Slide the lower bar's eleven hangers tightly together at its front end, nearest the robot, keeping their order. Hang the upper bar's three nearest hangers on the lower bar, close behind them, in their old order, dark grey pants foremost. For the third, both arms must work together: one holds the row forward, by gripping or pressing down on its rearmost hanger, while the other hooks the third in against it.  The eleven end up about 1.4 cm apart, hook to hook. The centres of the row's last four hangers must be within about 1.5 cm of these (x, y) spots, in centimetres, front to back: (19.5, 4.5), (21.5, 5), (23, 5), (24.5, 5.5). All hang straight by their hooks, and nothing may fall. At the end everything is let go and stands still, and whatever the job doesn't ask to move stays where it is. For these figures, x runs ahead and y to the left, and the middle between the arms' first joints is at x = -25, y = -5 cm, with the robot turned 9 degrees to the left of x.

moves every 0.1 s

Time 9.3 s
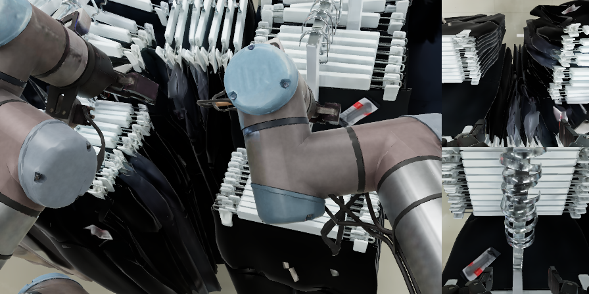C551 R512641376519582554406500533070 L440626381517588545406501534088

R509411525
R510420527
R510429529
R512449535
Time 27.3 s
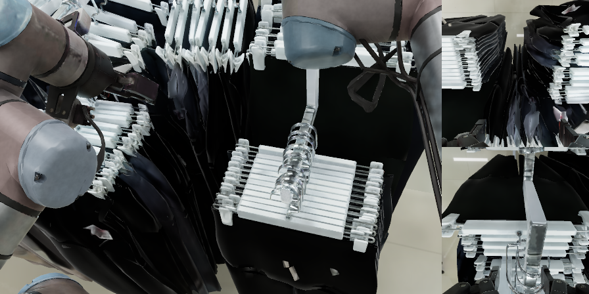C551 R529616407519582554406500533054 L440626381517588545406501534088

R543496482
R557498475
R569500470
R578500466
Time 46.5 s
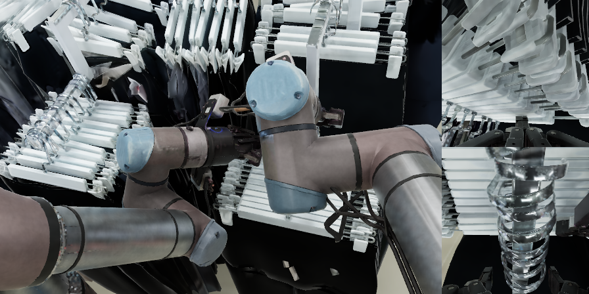C551 R516661387519582554406500533071 L499678388578552536449518584001

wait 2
R499494496 L499500500
R498488493 L499499500
R496477485
R494467479 L500498501
R497458473500500500518 L500498501
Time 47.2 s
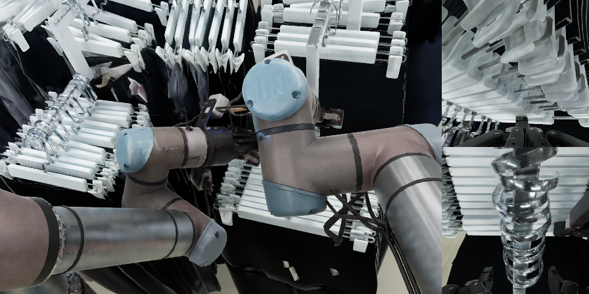C551 R515657384519582554406500533071 L499678388578552536449518584001

R501453468500500500518 L500497501
R512450462500500500518 L500496500
R521448458500500500518 L500496500
R530447455500500500505 L501495500
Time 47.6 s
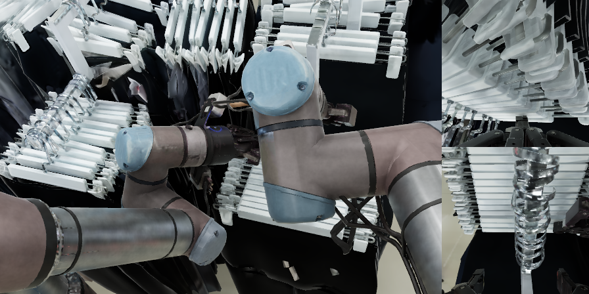C551 R517645375519582554406500533088 L499677388578552536449518584001

R535446453 L501494500
R535450455 L499487499
R533454459 L496480498
R527463466 L491469496
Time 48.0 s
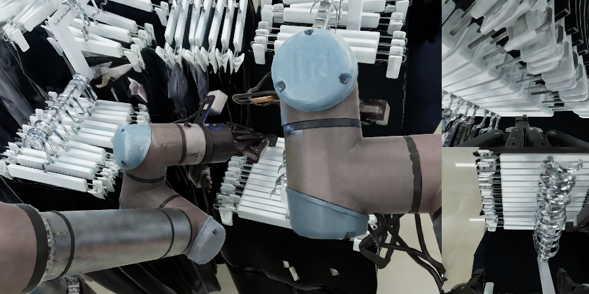C551 R525634366519582554406500533088 L498675388578552536449518584001

R522470473 L487460495
R515480482 L476455492500500500540
R509487489 L467453490500500500540
R505492494 L453450487500500500540
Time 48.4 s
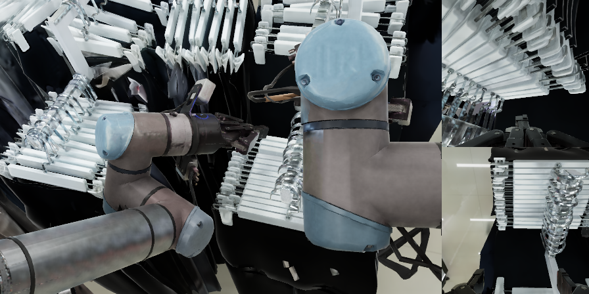C551 R530628359519582554406500533088 L493664386578552536449518584005

R503495497 L442449484500500500540
R502497499 L439450483500500500540
R501498500 L440453483501500500540
L449461485501500500540
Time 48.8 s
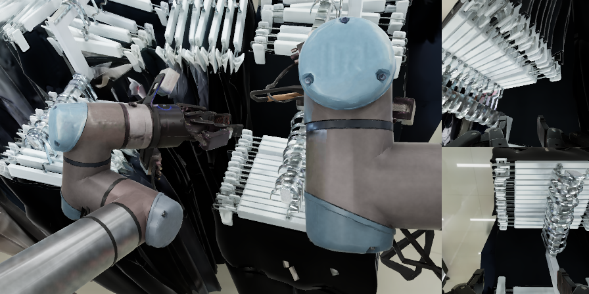C551 R530627359519582554406500533088 L479653383578552536449518584043

L459468488501500500540
L472478492500500500540
L483486495500500500530
L491492497500500500515
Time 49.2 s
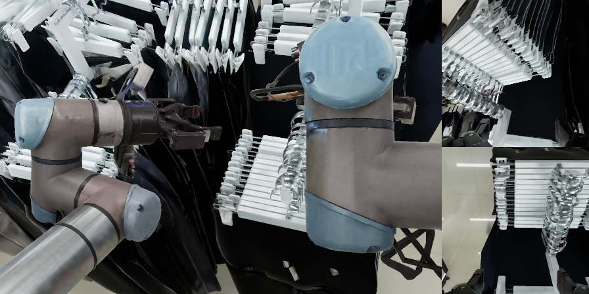C551 R530627359519582554406500533088 L471647380577552536449518584082

L496496499500500500507
L498498500500500500505
hold
hold
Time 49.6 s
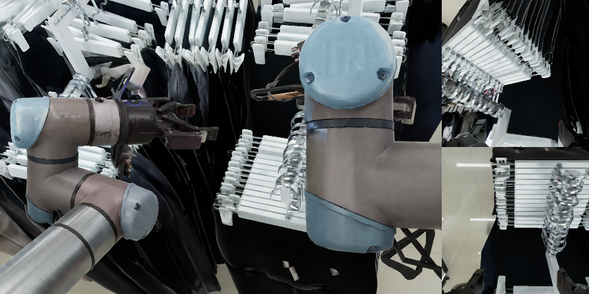C551 R530627359519582554406500533088 L470646380577552536449518584087

hold
hold
hold
hold
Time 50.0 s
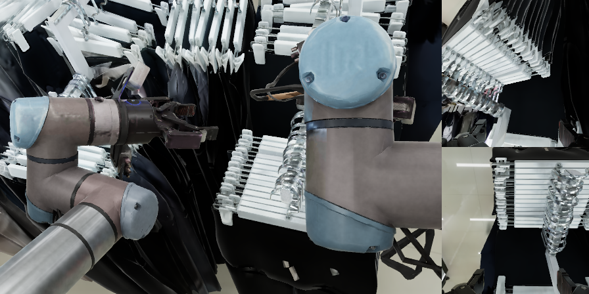C551 R530627359519582554406500533088 L470646380577552536449518584087

hold
hold
hold
hold
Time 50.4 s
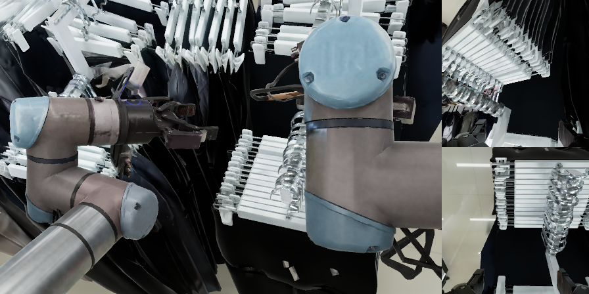C551 R530627359519582554406500533088 L470646380578552536449518584087

hold
hold
hold
hold
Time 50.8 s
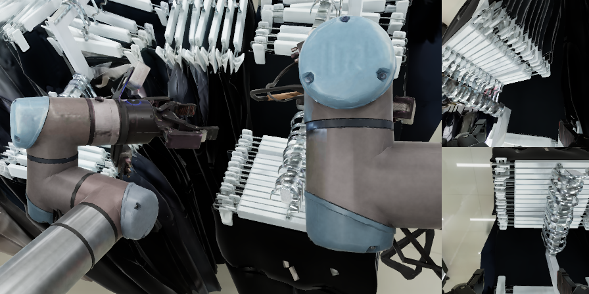C551 R530627359519582554406500533088 L470646380578552536449518584087

hold
hold
hold
hold
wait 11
done
